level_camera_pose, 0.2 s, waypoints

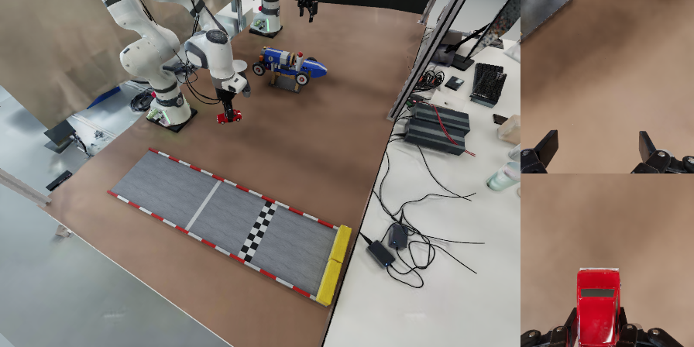R -151 726 795, -1 100 3, 28 3 -96, 44. L 254 640 1506, 1 100 -3, -50 3 86, 87. Camera 869, -1 83 56, 100 2 0
R462681449499600503528503404044 L564660626501600497450503586087

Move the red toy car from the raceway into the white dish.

R462681459500600500543500410004 L563662633500600500447500585088
